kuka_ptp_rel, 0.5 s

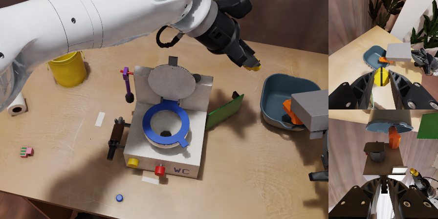R joints -64 -18 17 -87 -115 54 4, 492 -316 186, 92 35 16, -35 94 -5, 12. L joints -3 -80 16 -51 -97 40 -29, 575 -120 244, 16 -69 -71, -82 -50 29, 30. Camera 93 -59 809, 49 12 -86, 24 -97 0

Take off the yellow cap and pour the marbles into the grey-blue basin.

R: PTP_REL {A1 5.42, A2 0.50, A3 2.33, A4 8.97, A5 -15.66, A6 -0.74, A7 -12.78}
R: GRIP(0.0)
L: GRIP(17.6)
